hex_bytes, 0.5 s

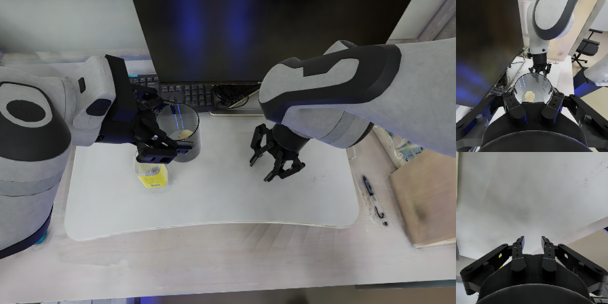R 87 679 272, -39 87 -28, 66 5 -75, 40. L -80 483 271, 72 65 25, 34 -1 -94, 73. Camera 803, 1 91 42, 100 -1 0

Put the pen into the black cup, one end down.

9FDA9D6756338AC4918759D19B0AB68008008008E9
